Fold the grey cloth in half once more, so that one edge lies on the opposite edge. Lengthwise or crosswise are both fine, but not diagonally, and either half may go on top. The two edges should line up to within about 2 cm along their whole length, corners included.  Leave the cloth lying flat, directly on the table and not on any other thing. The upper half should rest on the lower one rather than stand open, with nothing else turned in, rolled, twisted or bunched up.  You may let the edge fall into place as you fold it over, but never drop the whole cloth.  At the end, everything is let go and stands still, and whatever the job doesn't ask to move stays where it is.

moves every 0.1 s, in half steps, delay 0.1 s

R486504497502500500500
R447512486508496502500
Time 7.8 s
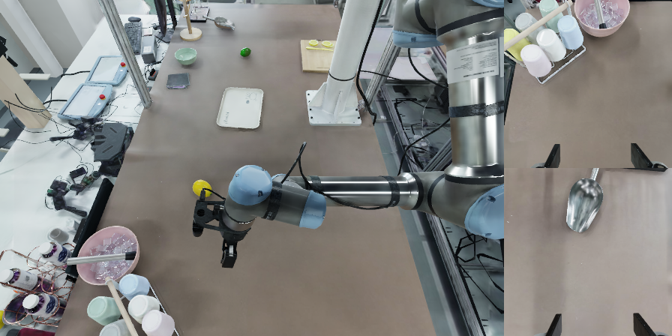C554 R500694745500600506499494600087 L477683317477597495500505600088

R386526465518494503500
R313544428528488509500
R242564373535484516500
R281554384529486517500
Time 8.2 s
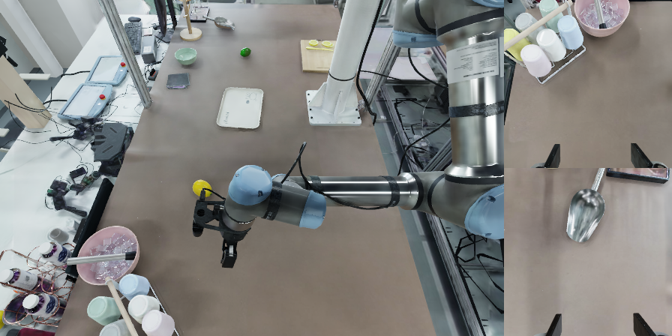C554 R485698740498599514496486599087 L477683317477597495500505600088

R240570321529484525500
R307554352519488521500
R268572276519486529500
R324556318513490523500
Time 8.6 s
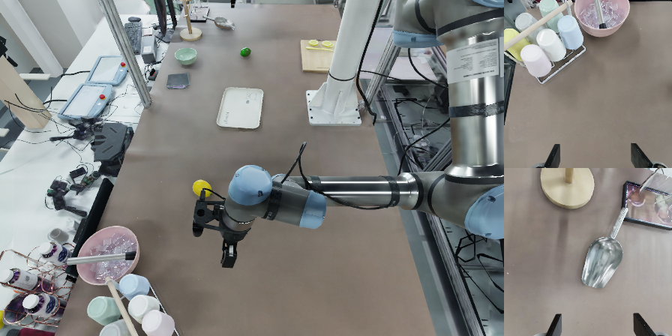C554 R457706722488596525492474596087 L477683317477597495500505600088

R288574225510486536500
R340558277505490528500
R384542327503492522500
R366556242497490530500
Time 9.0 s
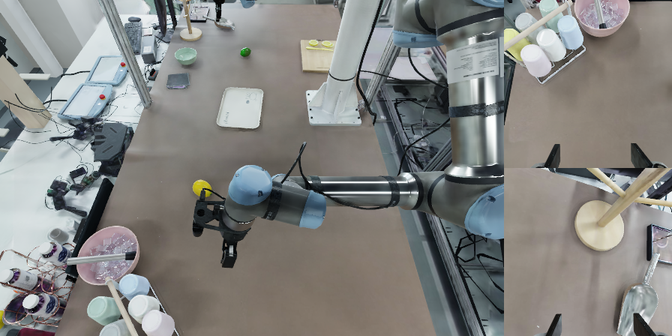C554 R434713695475593528491469595087 L477683317477597495500505600088

R401544294497492524500
R376560177492490536500
R408548238491492528500
R435536297493494522500
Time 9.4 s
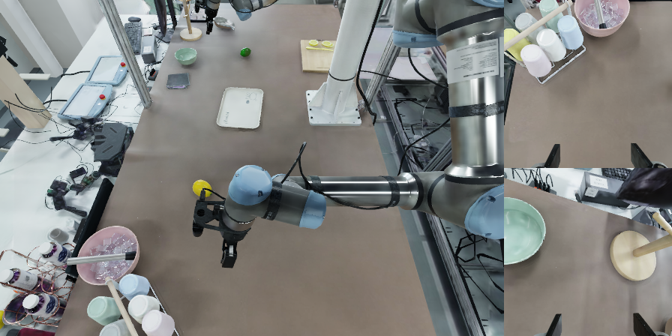C554 R421719666463590525491469595087 L477683317477597495500505600088

R438542224485492527500
R456530284487494521500
R456538194479492529500
R471528257483494523500
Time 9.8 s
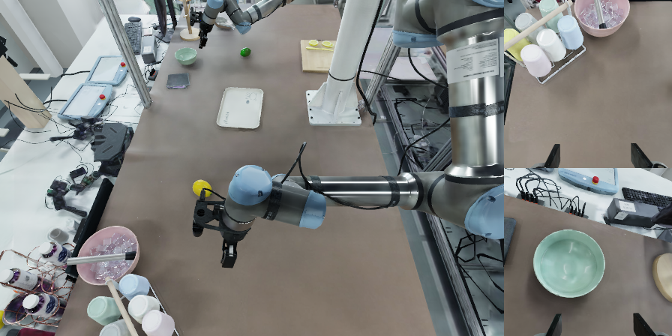C554 R414724638454587520491473596087 L477683317477597495500505600088

R481528211477494525500
R490520282481496519500
R500518272479498519500
R506512312481498515500
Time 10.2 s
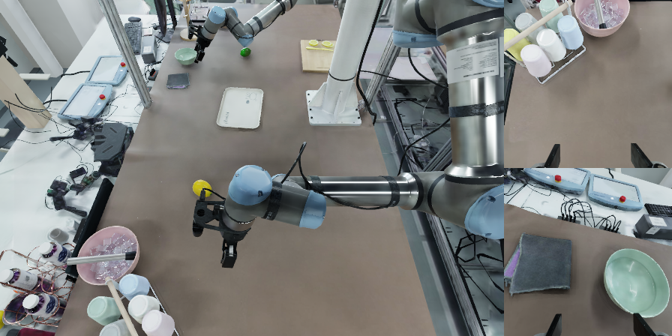C554 R411727608446583512491480598087 L477683317477597495500505600088

R506508360486498511500
R506504408490498506500
R504502448494500504500
R503500472
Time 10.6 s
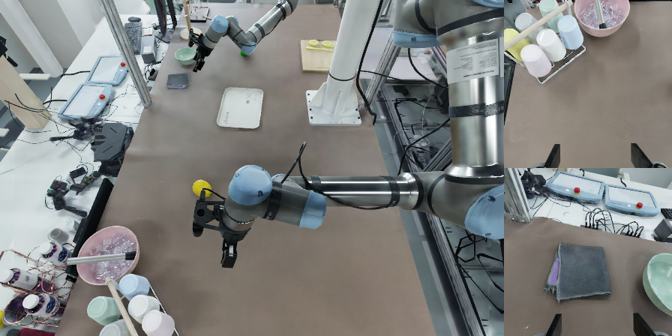C554 R412728592442581507491485599087 L477683317477597495500505600088

R501500486
R500500492
R500500494
R500500494
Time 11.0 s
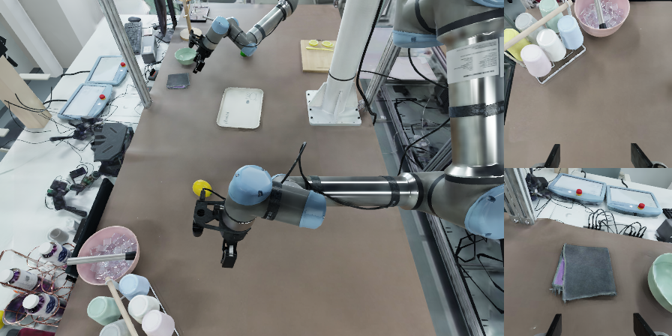C554 R412728591442581507492486599087 L477683317477597495500505600088

R500498494
R500498494
R500498496
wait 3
R490504502500498500460
R480508509500498500460
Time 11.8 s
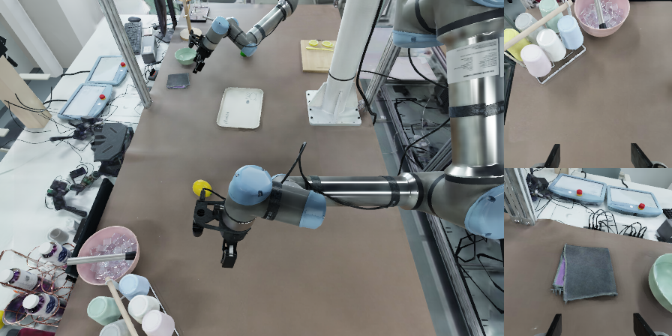C554 R412728590442581507492486599087 L477683317477597495500505600088

R478510511500500500460
R471512517
R465512522498500500460
R469510519498500500469
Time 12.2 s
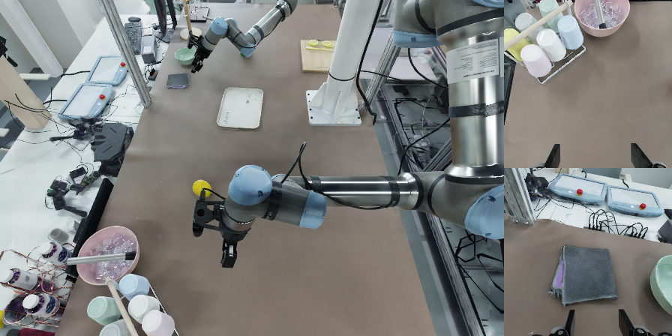C554 R410730591442581506491486599047 L477683317477597495500505600088

R467512519498500500479
R465512522498500500479
R469510519498500500493
R467512519
